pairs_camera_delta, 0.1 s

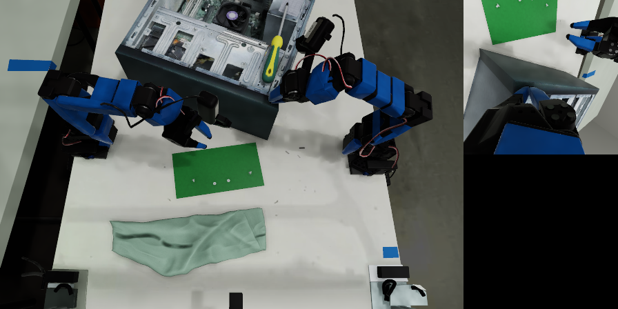R 68 -109 569, -67 14 73, -74 -12 -66, 0. L -51 -35 592, 52 38 77, -40 90 -17, 16. Camera 678, 4 -34 -94

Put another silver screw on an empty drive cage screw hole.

R: position x=+0 y=+1 z=+9 rotation rx=+0.0 ry=+0.0 rz=-0.1 | L: position x=+3 y=+33 z=+18 rotation rx=+0.1 ry=+0.5 rz=+3.9 grip=+1
